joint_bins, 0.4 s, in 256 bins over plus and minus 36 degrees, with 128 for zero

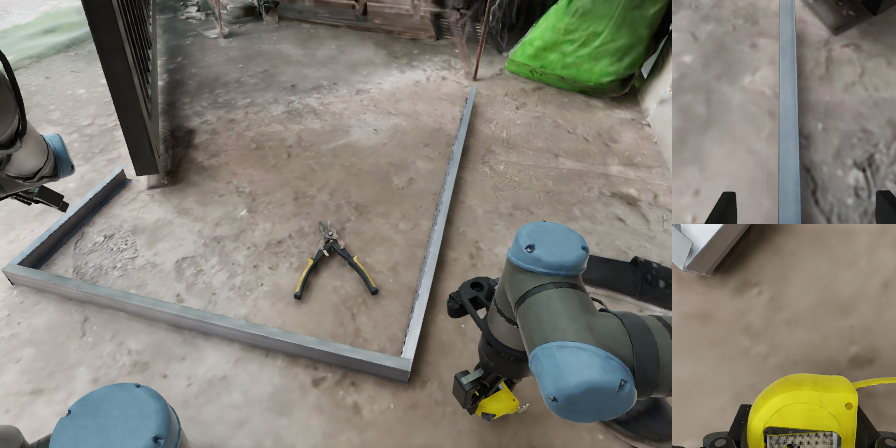R joints 105 -103 143 -128 -90 -29, 259 -100 66, 0 0 -100, 68 -73 0, 63. L joints 141 -65 106 -152 -110 43, 391 838 109, 50 3 -86, 5 -100 0, 87. Camera -127 10 706, 71 24 -66, 31 -95 -1

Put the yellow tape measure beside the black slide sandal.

129 133 130 120 128 129 67 128 128 128 128 128 128 255
